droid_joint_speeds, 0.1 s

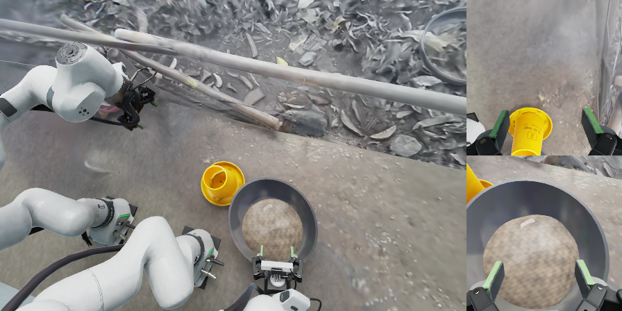R joints -42 -32 -56 -160 23 123 -123, 130 -513 197, 71 21 -67, 32 -95 4, 91. L joints 0 -22 -20 -135 -8 114 -93, 409 48 309, 0 0 -100, 99 -17 0, 91. Camera 212 -471 1031, 20 23 -95, 32 -93 -16

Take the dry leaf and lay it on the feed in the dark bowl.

[-0.03, -0.01, 0.04, -0.01, -0.01, -0.01, 0.02, 0.00, 0.00, 0.00, 0.00, 0.00, 0.00, 0.00, 0.00, 0.00]
